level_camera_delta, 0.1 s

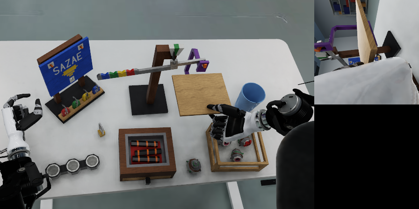R 243 732 432, -61 20 76, 9 98 -18, 6, tips -44 128 181, -48 159 200, -49 123 148, -68 130 137, -88 137 128. L -256 763 445, 44 -26 86, -88 8 47, 25, tips 36 113 189, 39 175 200, 43 125 148, 65 130 140, 85 134 133. Camera 850, 11 86 51, 99 -13 0

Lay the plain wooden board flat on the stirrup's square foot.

R479502521499499500494i500500500 L500500500500500500504t500501500i500499500
